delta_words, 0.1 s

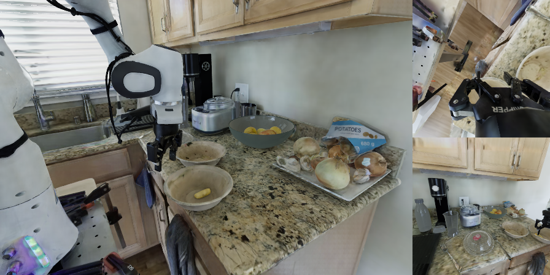R -146 318 596, -14 99 7, 47 0 88, 70. Camera 410, -2 37 93, 100 5 0

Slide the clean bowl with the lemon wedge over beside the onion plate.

R near 3 tipright 1 open 1
